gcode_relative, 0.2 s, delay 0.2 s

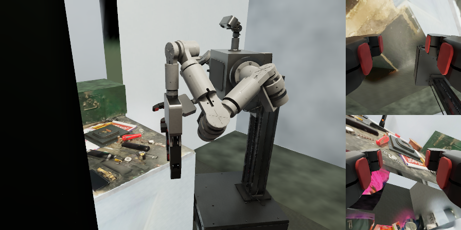R 405 -347 87, 91 37 -19, 41 -76 51, 106. L 377 431 149, -1 -1 -100, -2 -100 1, 106. Camera 459 1214 656, -10 -93 -34, -99 10 0

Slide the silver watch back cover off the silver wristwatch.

T1 G91 G1 X27.7 Y11.3 Z-8.8 A8.8 B2.2 C-4.5 S106.0
